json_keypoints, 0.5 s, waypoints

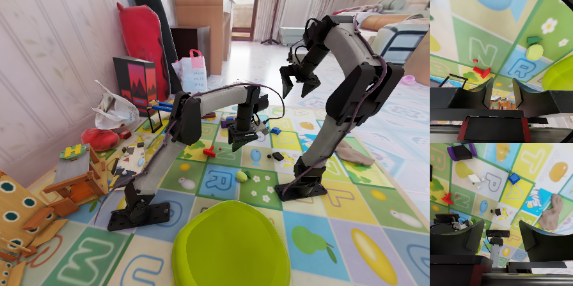R 278 -347 294, 45 3 -89, 1 -100 -3, 87. L 196 -72 114, 2 -3 -100, -100 -4 -1, 49. Camera -300 100 550, 76 -14 -63, -17 -98 0
{"right": {"points": [224.0, -351.2, 401.3, 277.7, -293.9, 296.0, 279.1, -400.4, 292.8]}, "left": {"points": [194.6, -68.5, 233.9, 162.0, -73.1, 113.4, 230.8, -70.4, 114.4]}}

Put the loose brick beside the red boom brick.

{"right": {"points": [224.5, -351.9, 402.0, 277.9, -294.4, 296.7, 279.3, -401.0, 293.2]}, "left": {"points": [299.2, -45.0, 187.6, 272.0, -42.3, 67.7, 326.2, -43.3, 67.6]}}
